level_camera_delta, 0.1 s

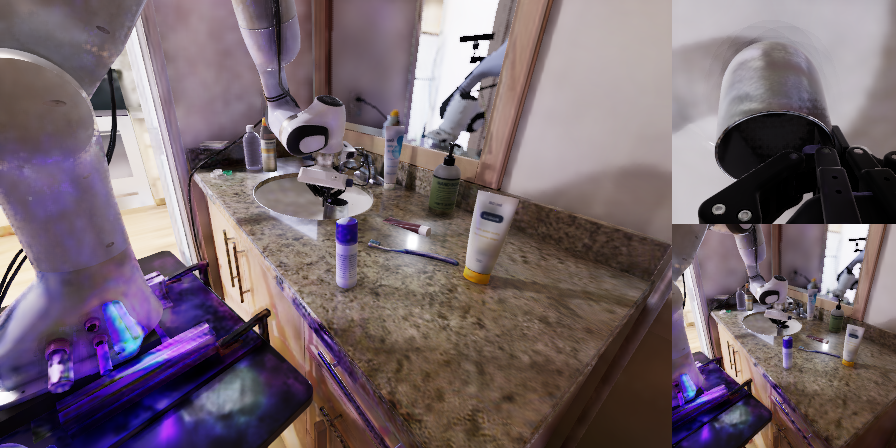R -29 376 906, -4 95 32, -97 -11 20, 6. Camera 325, 1 45 89, 100 -2 0

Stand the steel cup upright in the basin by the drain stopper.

R499498497500500500534
